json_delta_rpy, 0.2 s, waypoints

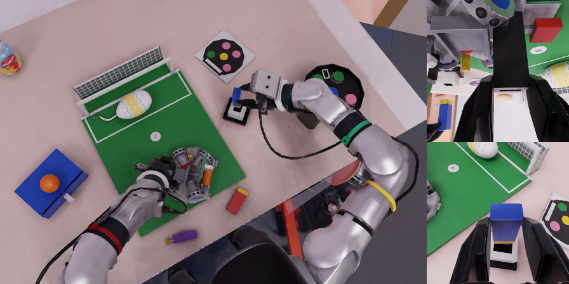R 381 -215 133, 64 57 -52, 72 -67 15, 28. L 346 8 81, 47 -46 -75, 69 72 0, 26. Camera 93 36 915, 27 -17 -95, -52 -85 0

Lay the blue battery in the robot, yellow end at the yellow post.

{"right": {"position": {"x": -10.2, "y": 12.1, "z": 25.0}, "rotation": {"roll": -9.0, "pitch": -1.9, "yaw": 8.1}, "grip": 0.00}, "left": {"position": {"x": -11.4, "y": -7.1, "z": 0.0}, "rotation": {"roll": -0.1, "pitch": 0.5, "yaw": 11.5}, "grip": 0.00}}
